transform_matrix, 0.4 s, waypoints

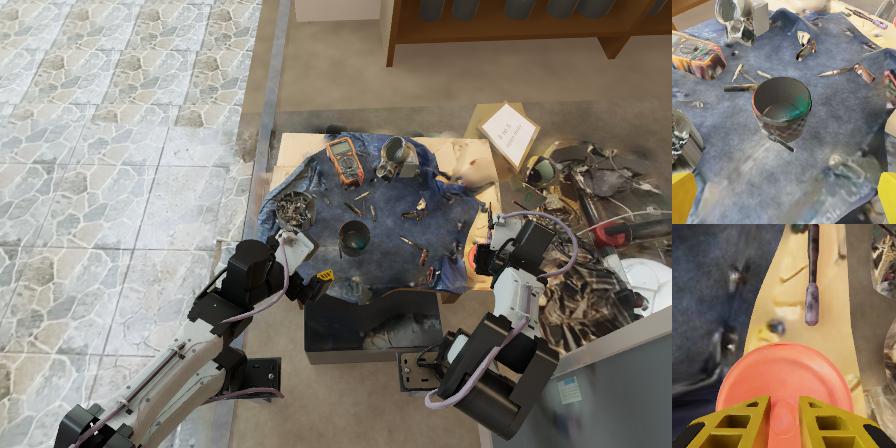R 236 -351 62, 56 -11 -82, -19 -98 1, 13. L 215 50 138, 57 -66 -48, -76 -65 -1, 93. Camera -115 3 910, 47 -1 -89, -4 -100 -1
right matrix: 0.808 -0.187 0.558 0.236 -0.151 -0.982 -0.112 -0.351 0.569 0.006 -0.822 0.062; gripper: 0.013
left matrix: 0.303 -0.761 0.574 0.215 -0.370 -0.649 -0.665 0.050 0.878 -0.011 -0.478 0.138; gripper: 0.093

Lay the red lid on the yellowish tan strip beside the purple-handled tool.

right matrix: 0.822 -0.170 0.543 0.226 -0.157 -0.985 -0.070 -0.358 0.547 -0.028 -0.836 0.015; gripper: 0.000
left matrix: 0.302 -0.761 0.574 0.215 -0.370 -0.648 -0.665 0.050 0.879 -0.011 -0.478 0.138; gripper: 0.094
